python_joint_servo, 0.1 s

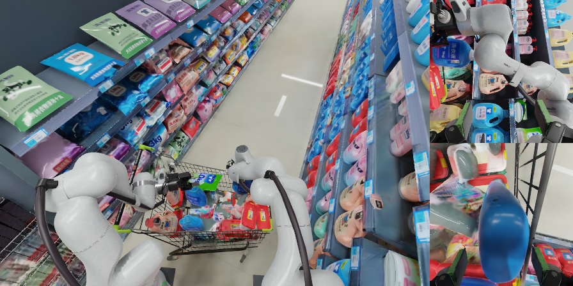R joints 7 69 5 -77 -22 141 -59, 671 -166 835, -2 -14 -99, 100 -7 -1, 88. L joints 48 35 -35 -138 -83 108 76, 477 112 1139, 27 -96 0, 0 0 100, 87. Camera -77 6 2151, 63 3 -78, 7 -100 2
right.servo_j([0.118, 1.206, 0.093, -1.343, -0.378, 2.464, -1.021])
right.gripper.move(0.088)
left.servo_j([0.843, 0.607, -0.614, -2.405, -1.441, 1.883, 1.333])
left.gripper.move(0.087)

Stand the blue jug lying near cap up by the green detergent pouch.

right.servo_j([0.122, 1.190, 0.088, -1.390, -0.387, 2.504, -1.004])
